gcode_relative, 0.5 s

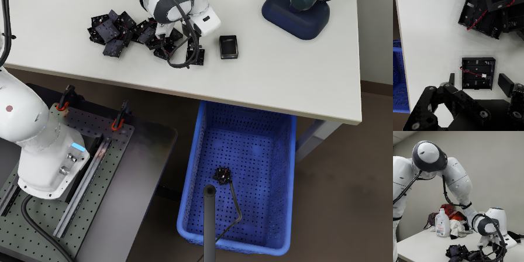R 439 -288 29, -2 -2 -100, 98 19 -2, 78. Camera -152 -481 831, 37 12 -92, 30 -95 0

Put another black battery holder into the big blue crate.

G91 G1 X0.2 Y-0.2 Z-12.5 A-0.2 B0.1 C0.2 S77.9
